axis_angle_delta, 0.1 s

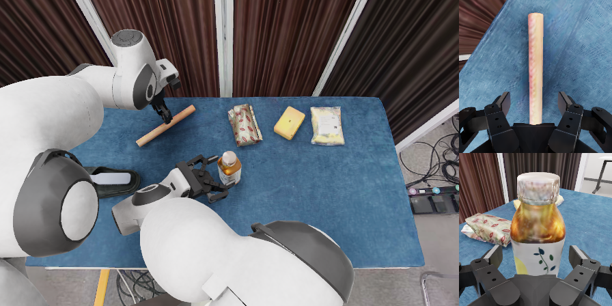R 475 29 100, 57 -73 -37, -79 -62 0, 85. L 666 254 90, 0 0 -100, -75 -67 0, 62. Camera 199 -8 883, 39 3 -92, 6 -100 -1

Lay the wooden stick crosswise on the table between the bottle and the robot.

right position: -2.0 2.3 4.1; rotation: 0.47 0.88 -0.07 1.7
left gripper: 6.2
